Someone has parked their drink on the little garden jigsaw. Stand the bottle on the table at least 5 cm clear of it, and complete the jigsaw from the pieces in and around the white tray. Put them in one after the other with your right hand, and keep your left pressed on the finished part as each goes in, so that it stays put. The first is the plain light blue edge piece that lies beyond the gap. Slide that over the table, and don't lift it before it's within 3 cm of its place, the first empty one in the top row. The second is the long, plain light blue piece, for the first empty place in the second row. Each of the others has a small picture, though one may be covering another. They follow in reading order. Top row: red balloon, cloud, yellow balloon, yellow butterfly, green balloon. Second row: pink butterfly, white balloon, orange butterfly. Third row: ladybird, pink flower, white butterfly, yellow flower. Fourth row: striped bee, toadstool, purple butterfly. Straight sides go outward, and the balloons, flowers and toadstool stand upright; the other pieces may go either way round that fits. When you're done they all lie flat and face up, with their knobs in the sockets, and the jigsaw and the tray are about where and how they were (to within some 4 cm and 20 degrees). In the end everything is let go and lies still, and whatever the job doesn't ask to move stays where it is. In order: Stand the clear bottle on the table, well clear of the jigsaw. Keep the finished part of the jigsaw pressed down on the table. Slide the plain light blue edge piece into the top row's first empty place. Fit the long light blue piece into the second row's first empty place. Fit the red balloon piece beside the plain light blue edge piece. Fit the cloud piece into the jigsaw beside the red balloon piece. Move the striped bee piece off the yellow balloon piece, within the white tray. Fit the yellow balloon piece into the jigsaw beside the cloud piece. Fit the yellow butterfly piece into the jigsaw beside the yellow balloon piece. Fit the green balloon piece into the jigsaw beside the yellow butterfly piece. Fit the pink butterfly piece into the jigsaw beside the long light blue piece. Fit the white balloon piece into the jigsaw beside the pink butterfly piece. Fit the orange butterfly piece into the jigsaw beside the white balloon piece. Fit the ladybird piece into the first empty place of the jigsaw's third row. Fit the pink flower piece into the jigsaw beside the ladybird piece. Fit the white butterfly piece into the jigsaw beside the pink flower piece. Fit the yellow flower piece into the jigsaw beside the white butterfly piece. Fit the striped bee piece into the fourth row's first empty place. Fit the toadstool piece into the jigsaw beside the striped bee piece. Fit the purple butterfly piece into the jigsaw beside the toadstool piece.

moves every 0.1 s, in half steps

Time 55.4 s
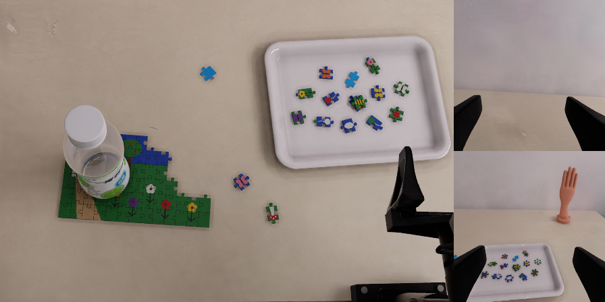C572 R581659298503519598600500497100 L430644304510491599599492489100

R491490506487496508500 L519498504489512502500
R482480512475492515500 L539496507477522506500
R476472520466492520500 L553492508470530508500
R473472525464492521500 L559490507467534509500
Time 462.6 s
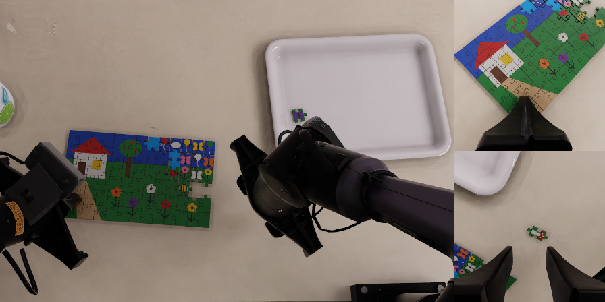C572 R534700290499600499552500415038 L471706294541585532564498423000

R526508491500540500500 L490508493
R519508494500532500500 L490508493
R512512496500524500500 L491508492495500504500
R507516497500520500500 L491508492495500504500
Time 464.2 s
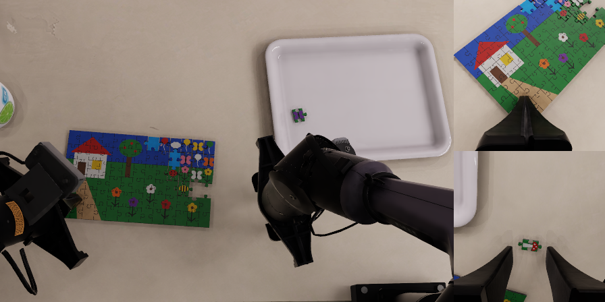C572 R537704290499600500526500403038 L471706294541585532564498423000

L490508493
L491508492
L491508492
L490508493
R499506502 L490508493
R499512502 L490508493
R498514499 L491508492
R498514499 L491508492
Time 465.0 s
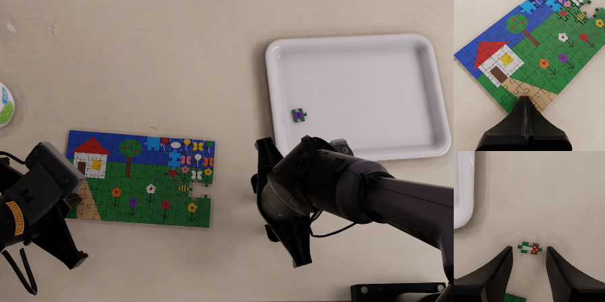C572 R537706289499600500526500404038 L471706294541585532564498423000

R500516500 L490508493
R500510500 L490508493
R500510500 L490508493
R497510501 L491508492
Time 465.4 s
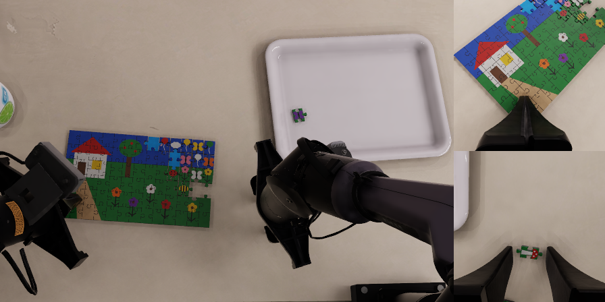C572 R537708290500600500526500404038 L471706294541585532564498423000

R497508501 L491508492
R498504499 L490508493
R498504499 L490508493497500505500
R499504497 L490508493497500505500
R499504497 L491508492
R498504499 L490508493497500505500
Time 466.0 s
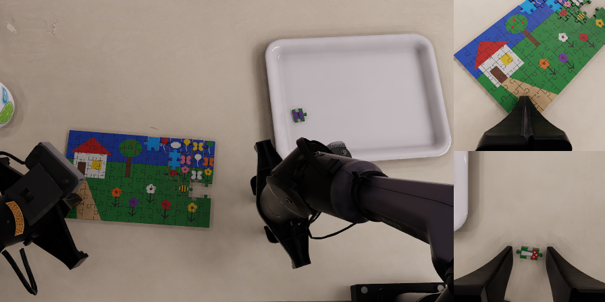C572 R537708290500600500526500404038 L471706294541585532564498423000

R499506497 L490508493495500504500
R498504499 L490508493495500504500
R498504499 L491508492
R499504497 L491508492
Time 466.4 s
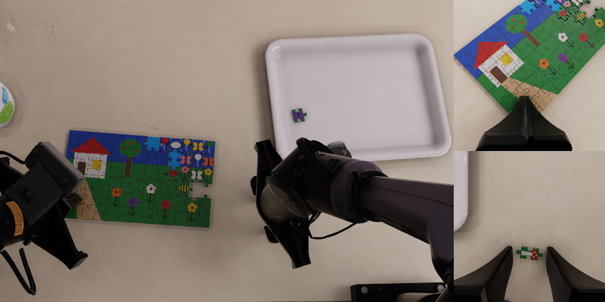C572 R537708290500600500526500404038 L471706294542585532564498423000

R498504499 L491508492497500505500
R498504499 L488508492497498505500
R498504499 L490508493
R499504497 L490508493
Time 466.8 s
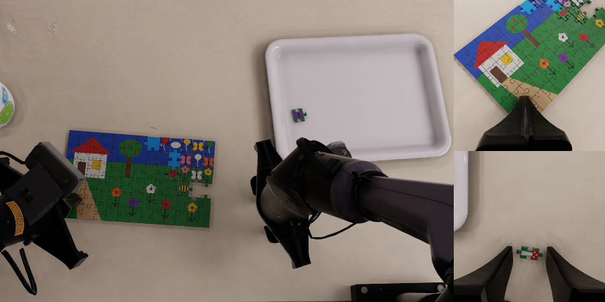C572 R537708290500600500526500404038 L471706294541585532564498423000

R498504499 L490508493
R498504499 L490508493
R498504499499500502484 L490508493
R499506497499500502484 L490508493
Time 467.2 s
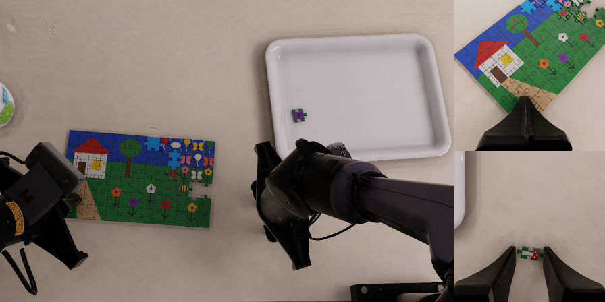C572 R537708289500600499527499404029 L471706294541585532564498423000

R496504502501500503492 L490508493
R499504502501500503495 L490508493
R498504503501500503495 L490508493
R498504503502500501495 L490508493
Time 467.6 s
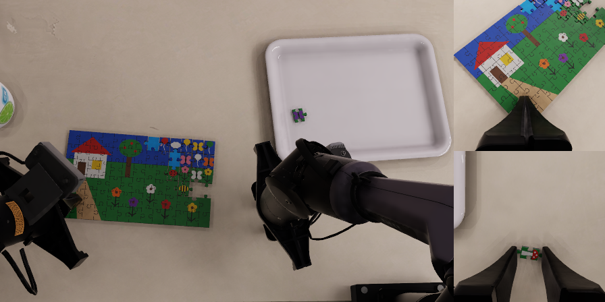C572 R537708289500600499527499404028 L471706294541585532564498423000

R498496503502500501505 L491508492
R499488502 L490508493
R499464502 L490508493
R496440502 L490508493
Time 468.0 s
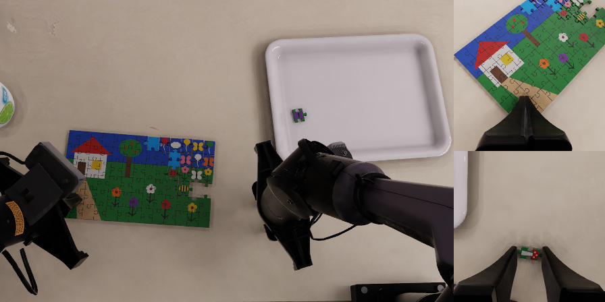C572 R538706289500600500527500404028 L471706294541585532564498423000

R498448503 L491508492
R495466507 L491508492
R495482507 L490508493
R494486508 L490508493
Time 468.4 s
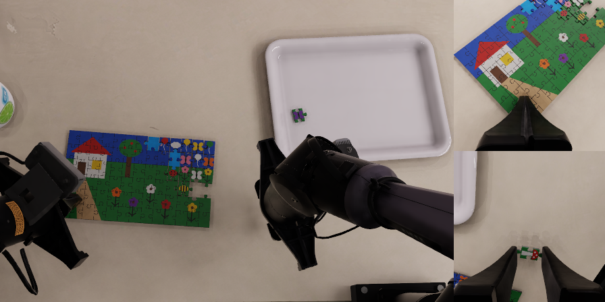C572 R538702288501600499528499404028 L471706294541585532564498424000

R494486508 L490508493
R494486508 L491508492
R494490508 L491508492
R497494505 L490508493
